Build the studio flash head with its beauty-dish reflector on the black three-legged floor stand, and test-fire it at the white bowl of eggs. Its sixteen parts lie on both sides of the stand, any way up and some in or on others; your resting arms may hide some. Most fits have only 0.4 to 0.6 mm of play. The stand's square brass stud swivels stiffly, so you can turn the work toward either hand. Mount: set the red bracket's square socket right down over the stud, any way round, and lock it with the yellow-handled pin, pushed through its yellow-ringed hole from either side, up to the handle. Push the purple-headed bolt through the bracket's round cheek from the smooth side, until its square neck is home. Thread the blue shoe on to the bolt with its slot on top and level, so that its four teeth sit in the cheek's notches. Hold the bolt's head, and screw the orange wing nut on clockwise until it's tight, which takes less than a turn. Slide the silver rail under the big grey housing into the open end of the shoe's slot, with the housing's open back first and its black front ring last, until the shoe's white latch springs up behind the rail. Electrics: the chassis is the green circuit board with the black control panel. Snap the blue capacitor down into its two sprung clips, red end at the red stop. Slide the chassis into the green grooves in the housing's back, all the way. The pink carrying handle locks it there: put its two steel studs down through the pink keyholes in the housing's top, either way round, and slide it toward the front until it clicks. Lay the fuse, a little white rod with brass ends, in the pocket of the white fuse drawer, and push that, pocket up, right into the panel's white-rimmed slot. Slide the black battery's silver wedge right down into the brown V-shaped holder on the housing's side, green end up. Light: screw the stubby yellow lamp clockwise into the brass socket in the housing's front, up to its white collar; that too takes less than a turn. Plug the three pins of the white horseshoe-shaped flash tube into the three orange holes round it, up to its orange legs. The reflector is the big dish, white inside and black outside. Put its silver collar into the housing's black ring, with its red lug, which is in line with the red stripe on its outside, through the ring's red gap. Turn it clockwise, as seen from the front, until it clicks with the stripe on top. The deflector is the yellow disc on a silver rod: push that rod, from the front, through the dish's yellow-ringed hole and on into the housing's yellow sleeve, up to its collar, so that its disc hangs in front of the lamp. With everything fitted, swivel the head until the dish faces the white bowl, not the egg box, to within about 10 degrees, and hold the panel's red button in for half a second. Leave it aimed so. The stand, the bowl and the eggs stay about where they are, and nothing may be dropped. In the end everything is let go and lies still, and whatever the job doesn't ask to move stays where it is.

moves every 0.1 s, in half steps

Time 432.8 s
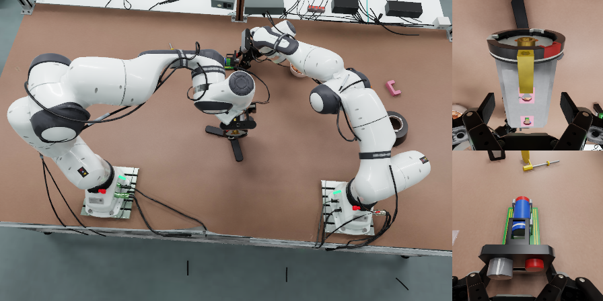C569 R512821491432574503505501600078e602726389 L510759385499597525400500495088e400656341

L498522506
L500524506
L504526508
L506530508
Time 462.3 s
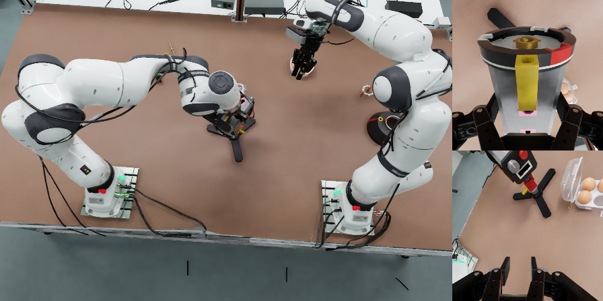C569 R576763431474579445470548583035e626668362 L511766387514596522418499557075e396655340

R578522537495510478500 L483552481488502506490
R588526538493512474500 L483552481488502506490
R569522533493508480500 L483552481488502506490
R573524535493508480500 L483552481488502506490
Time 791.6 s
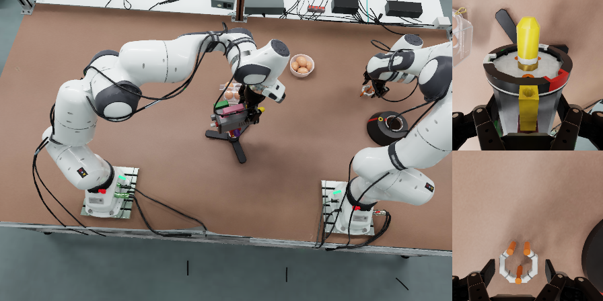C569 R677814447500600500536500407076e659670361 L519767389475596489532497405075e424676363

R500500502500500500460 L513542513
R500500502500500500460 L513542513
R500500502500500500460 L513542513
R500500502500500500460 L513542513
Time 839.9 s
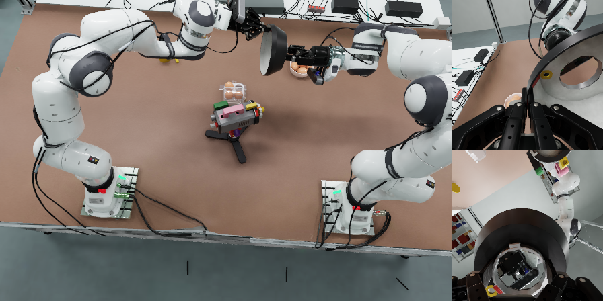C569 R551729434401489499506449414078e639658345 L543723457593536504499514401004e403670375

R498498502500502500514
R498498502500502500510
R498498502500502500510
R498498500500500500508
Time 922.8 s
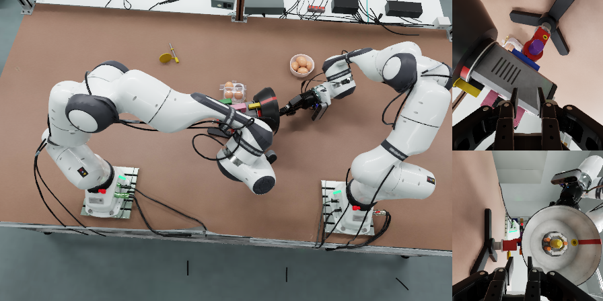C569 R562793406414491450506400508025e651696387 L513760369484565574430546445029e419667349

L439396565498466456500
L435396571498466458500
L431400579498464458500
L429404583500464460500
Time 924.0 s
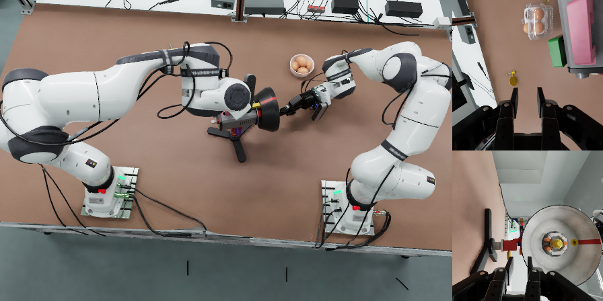C569 R562793406414491450506400508025e651696387 L494734401485580558491558419029e391654327

L445450576499474476500
L443454578497474476500
L443458580497472476500
L445462578497472476500
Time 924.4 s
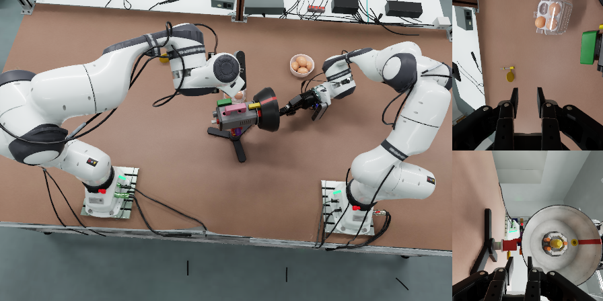C569 R562793406414491450506400508025e651696387 L487731413485583553509555417029e389653327

L445468580497472476500
L447472580497470476500
L449474580497470476500
L451478582497468476500
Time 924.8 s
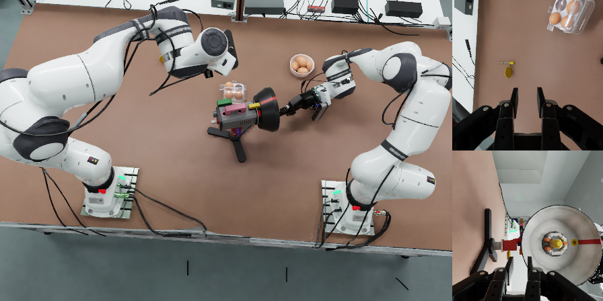C569 R562793406414491450506400508025e651696387 L479730426486586549526551418029e389653328

L453482582497468476500
L457488584495468476500
L463496586495468476500
L468504587493468476500
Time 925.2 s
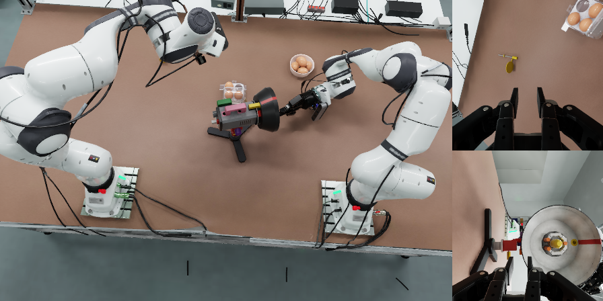C569 R562793406414491450506400508025e651696387 L470730438486588545543547422029e388653331

L472510591491468476500
L485506569493476480500
L487508569493476482500
L485512571493474482500
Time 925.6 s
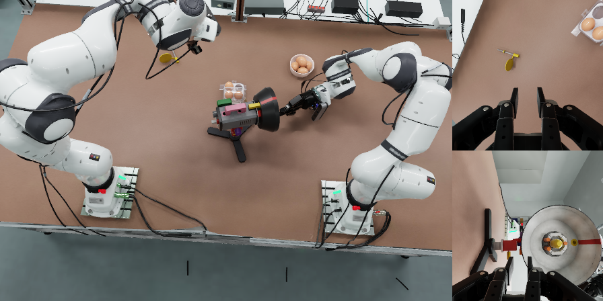C569 R562793406414491450506400508025e651696387 L465733448486591540556540427029e389654338

L479514579493470480500
L487508567495476482500
L485514571495474482500
L485520573495472482500
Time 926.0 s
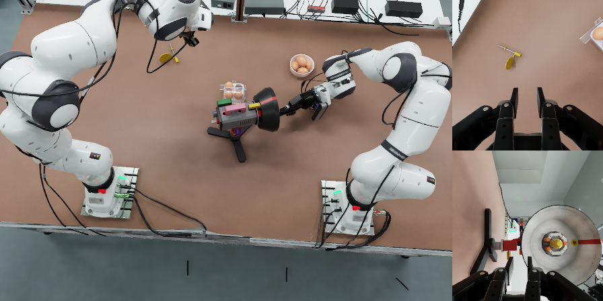C569 R562793406414491450506400508025e651696387 L460737457487593536567535434029e389655346

L479526579493470482500
L485518567495476484500
L485524571495476484500
L485528573495472484500
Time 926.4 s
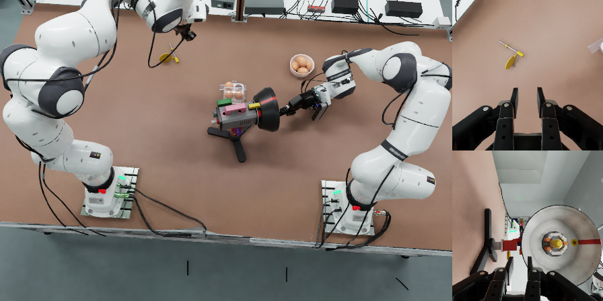C569 R562793406414491450506400508025e651696387 L456743466488594531576529442029e389656354

L481532579493468484500
L487524567495476486500
L485530571495474486500
L485536571495472486500
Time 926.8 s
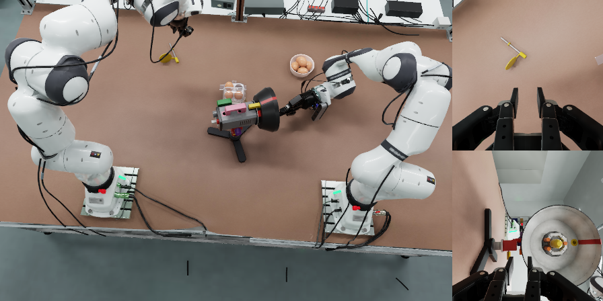C569 R562793406414491450506400508025e651696387 L451749475488596526585523452029e389659362

L481540577495468486500
L489530563496476488500
L487536567496474488500
L487540567496472488500
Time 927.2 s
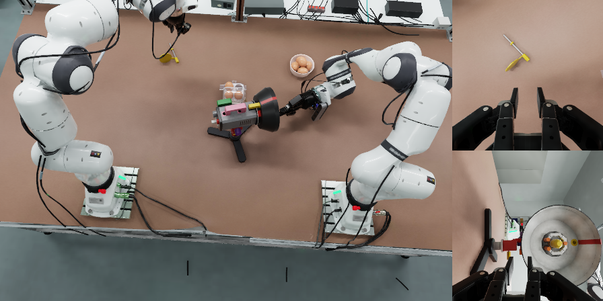C569 R562793406414491450506400508025e651696387 L447756483489597522591518463029e389663371

L483548573496466488500e515542563
L488534559496474490500e516534549
L488540559496474492500
L492546558496470492500
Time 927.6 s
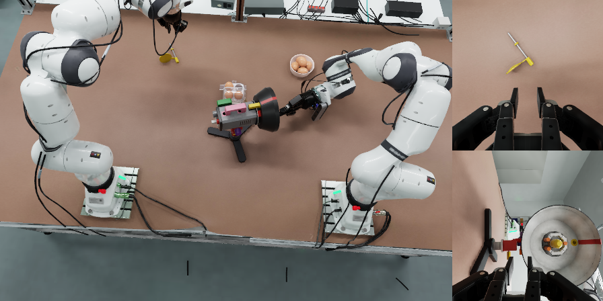C569 R562793406414491450506400508025e651696387 L443765490491598517596513475029e390669379

L493552562496466492500
L491562564494464492500
L489568565494462492500
L490566560492464492500
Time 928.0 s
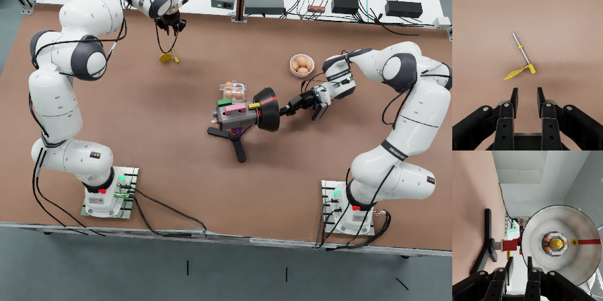C569 R562793406414491450506400508025e651696387 L440775497492599512599509492029e391676387

L492568556492462494500
L492570552492460496500
L494560546492464498500
L498564542492462498500
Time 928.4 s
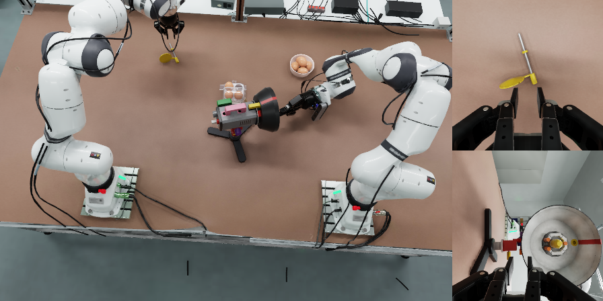C569 R562793406414491450506400508025e651696387 L436787503493600506599506510029e391685395

L500562538492462498500
L501546532494468498500
L503540526494472500500
L505532522494474500500
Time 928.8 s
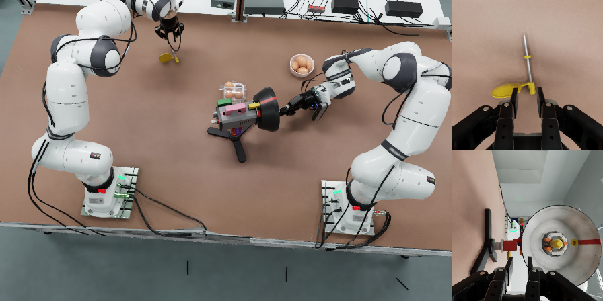C569 R562793406414491450506400508025e651696387 L435797506495600500596505526029e392693401

L505524518496476502500
L507520516498480502500
L507516514498486504500
L506512510498488504500
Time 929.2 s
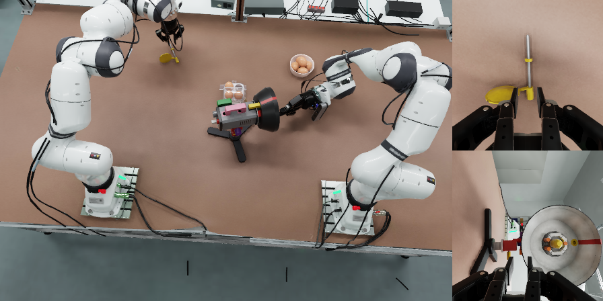C569 R562793406414491450506400508025e651696387 L435803507495600497594505534029e393698403

L506504510500490504500
L506504510500494502500
L506504508
L504506508
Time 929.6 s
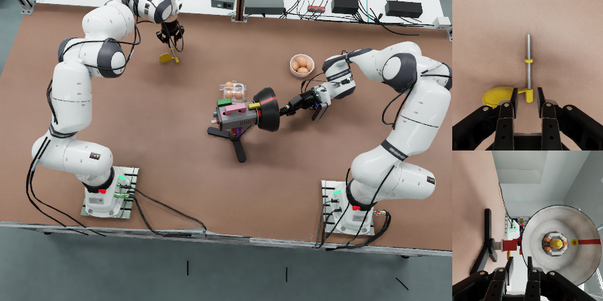C569 R562793406414491450506400508025e651696387 L435805507495600496593506537029e394700404

L504504510
L504498512
L507494514
L507490514
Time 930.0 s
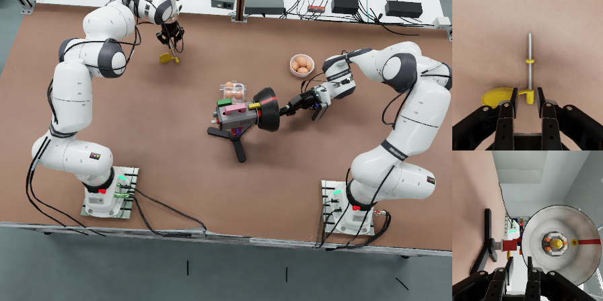C569 R562793406414491450506400508025e651696387 L435806506495600496593506537029e394700404

L507490514
L506490510
L506494506
hold
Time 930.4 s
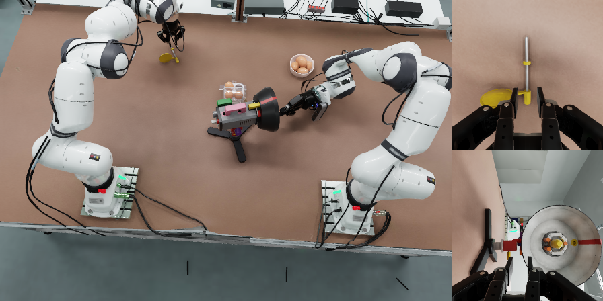C569 R562793406414491450506400508025e651696387 L436805508495600498593506537029e395701404

hold
L496502498
L494502498
L496500498
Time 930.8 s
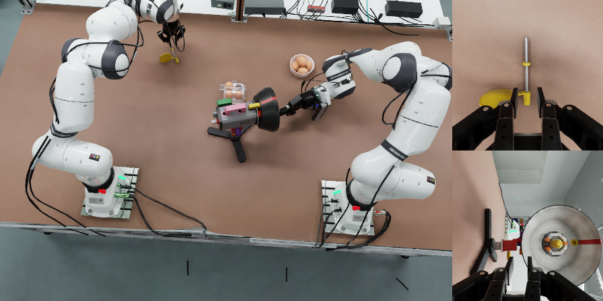C569 R562793406414491450506400508025e651696387 L436805508494600497593506537029e396701404

hold
hold
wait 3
L500516498
L498532498
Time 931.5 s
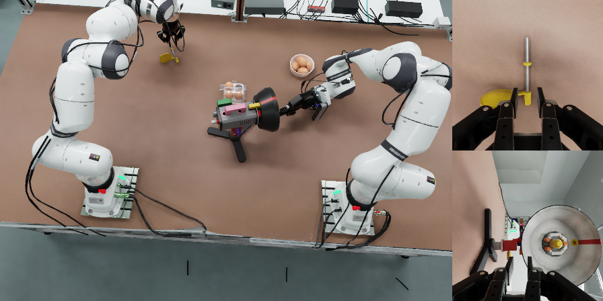C569 R562793406414491450506400508025e651696387 L435806508494600497593507537029e396702404

L498548498
L498558500
L498558504
L498550506
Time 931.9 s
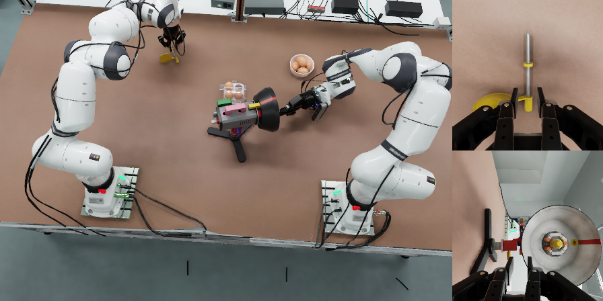C569 R562793406414491450506400508025e651696387 L435813506494600495592507537029e396704405

L496540508
L496524510
L496518510
L496516510
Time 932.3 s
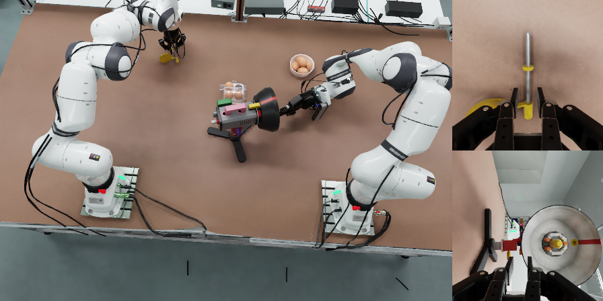C569 R562793406414491450506400508025e651696387 L435817506494600495592507538029e396707406

L496520510
L496522510
L496526510
L496522510
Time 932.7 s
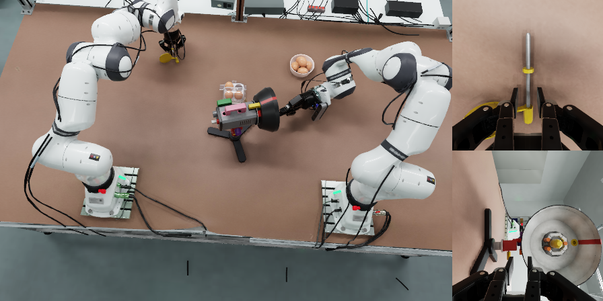C569 R562793406414491450506400508025e651696387 L435820506495600495592507538029e396708406

L498514510
L498508512506500502500
L498504512506500502500
L498502512506502502500
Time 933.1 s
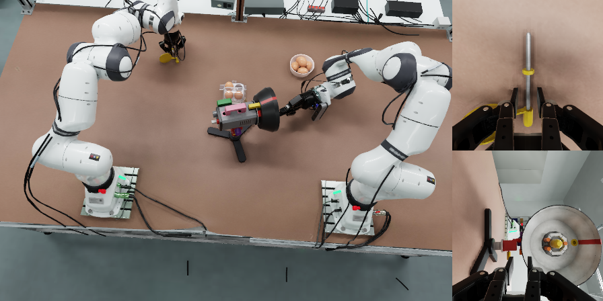C569 R562793406414491450506400508025e651696387 L435821506495600495592507538029e396708407

L498502512506502502500
L496504508
L496504506
L496504502
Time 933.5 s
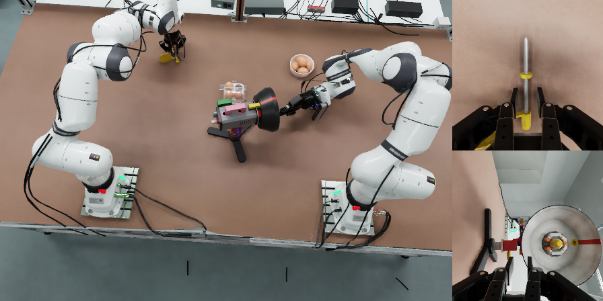C569 R562793406414491450506400508025e651696387 L435821508495600497592506538029e396709407

hold
hold
hold
hold
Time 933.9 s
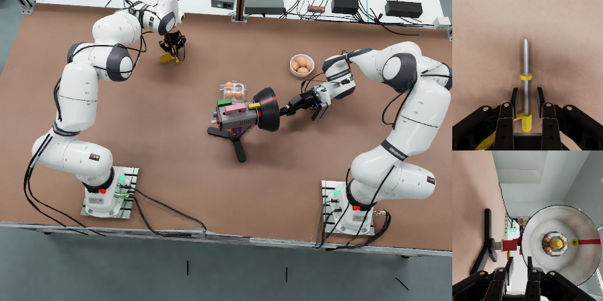C569 R562793406414491450506400508025e651696387 L435822508494600497593506537029e396709407

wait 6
L500496498
L500496498
L500496498
L500496498
L500496498
L500496498
L500496498
L500496498500500500471
L498496498500500500471
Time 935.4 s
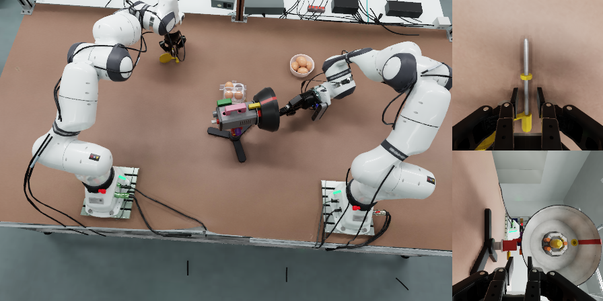C569 R562793406414491450506400508025e651696387 L435822508494600497592507538021e396709407

L498498498500500500472
L498498498500500500487
L498500498500500500495
L498500500500500500495
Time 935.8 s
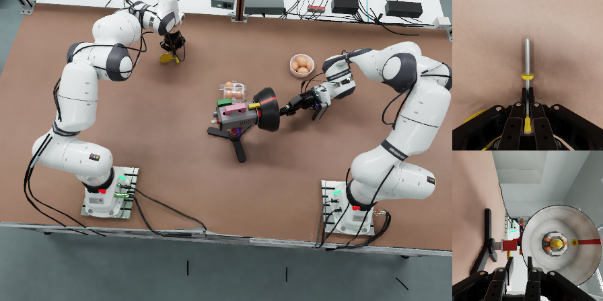C569 R562793406414491450506400508025e651696387 L435821507494600497592507538005e396708407

L498500500500500500495
hold
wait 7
R493474516512508504513 L500480500
R483448533526518507514 L500460500
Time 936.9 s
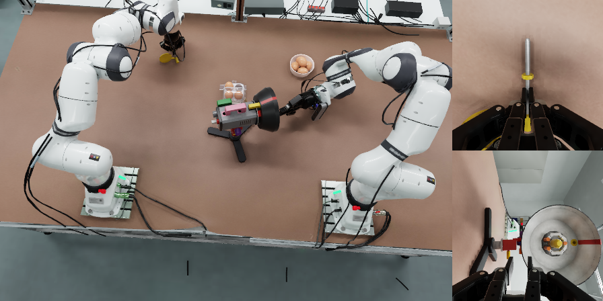C569 R561792407413490452508400505031e651695386 L435821508494600498592507538005e396707406

R478418545536524509513 L504428498504492494495
R476396549542528504500 L508404494508486490495
R478384545546530500500 L525382479511476482495
R482380539548530498500 L545370466513470473495
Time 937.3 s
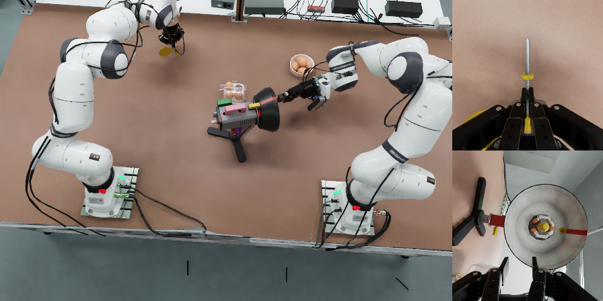C569 R557779417408493461515402484038e649686381 L436808510497600504590501544005e395698403

R487380533548530496500 L564368449513466469495
R489384530548530494500 L576372441511468470495
R489388530548532492500 L583378435509470470495
R489390532548532492500 L589382434507472470495
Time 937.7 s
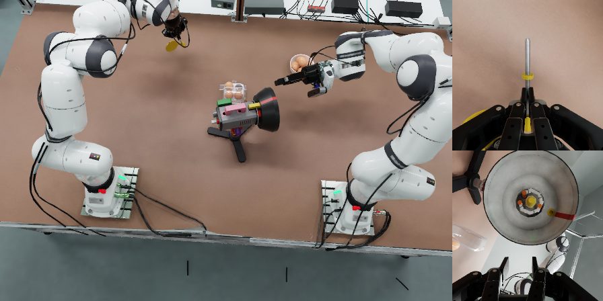C569 R553761426404499473513410459038e646672368 L447788504509599513581485557005e393683393

R491392532548530490500 L592386438507474472495
R491394532548530488500 L594388442507474472495
R493396534547528486500 L598390444507476474495
R493398534547528486500 L600390444505476474495
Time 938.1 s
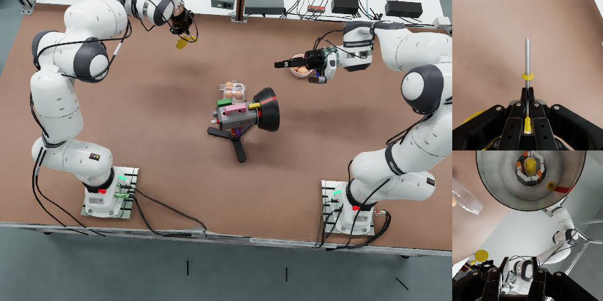C569 R550743434401505485506422437038e641662354 L460771497518596520570473566005e393673383

R491402536547528484500 L604390444505478474495
R492406538547528484500 L604390446505478472495
R490412538549528482500 L604390448505478472495
R488416539549526482500 L604390448503478472495
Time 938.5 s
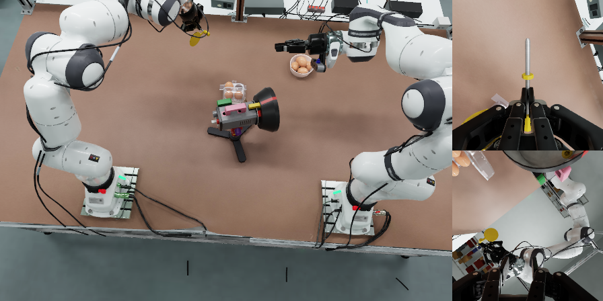C569 R548727441401511499494440420038e636657341 L474755489526593527559463571005e394667374

R486422539547526480500 L604390450503480472495
R482424541547526480500 L606388450503480472495
R482434539543522480500 L596398456501482474495
R483442537539520482500 L586410460501484476495
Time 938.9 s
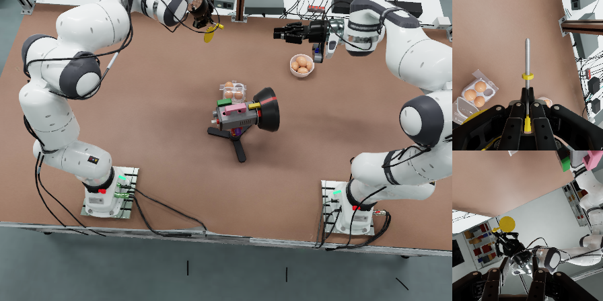C569 R544715447402518512482461409038e631654332 L488740482533588533547454575005e395663367

R485452535535518483500 L579418465499486478495
R485456537535518483500 L575422469499486478495
R484458539535518483500 L575422471499488478495
R485466533531516485500 L565432477499490480495
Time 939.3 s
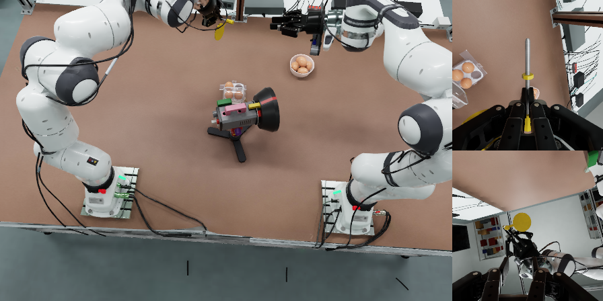C569 R541708452405523521474480406038e629654328 L497729477538585536538450578005e396661363

R481468533533516483500 L565432481499490480495
R477470535537518480500 L565430481499490480495
R475476535539518478500 L563432483499490480495
R473480531537516478500 L561434485497492482495
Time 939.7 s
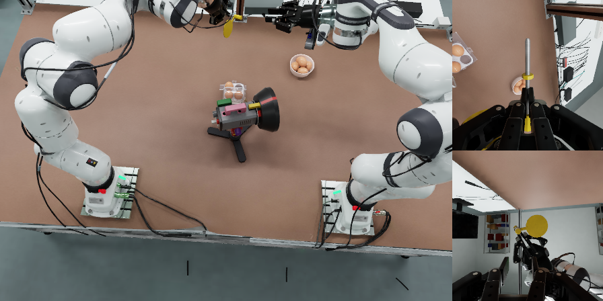C569 R536704457409526531468500405038e628654326 L504721474543581539530446579005e396660360

R483488523525514483500 L546450492497496486495
R487494523521512485500 L540454494498496488495
R491498522521512487500 L538460496498496490495
R493500520518510489500 L534464499498496490495
